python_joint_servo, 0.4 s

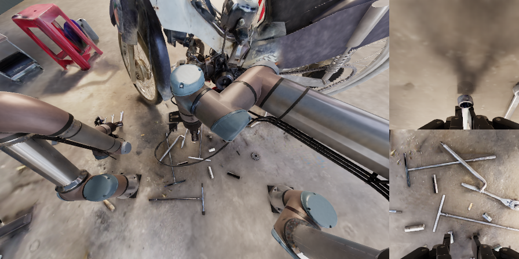R joints 139 -80 84 -94 -90 129, 268 41 305, 0 0 -100, 98 19 0, 32. L joints 97 -60 151 -224 -84 -6, 440 688 28, 67 18 -72, -26 97 0, 11. Camera 72 -2 782, 41 8 -91, 8 -100 -6
right.servo_j([2.429, -1.400, 1.462, -1.642, -1.565, 2.249])
right.gripper.move(0.032)
left.servo_j([1.684, -1.045, 2.632, -3.904, -1.458, -0.096])
left.gripper.move(0.011)

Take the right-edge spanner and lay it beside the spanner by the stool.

left.servo_j([1.687, -0.984, 2.627, -3.971, -1.404, -0.157])
left.gripper.move(0.000)
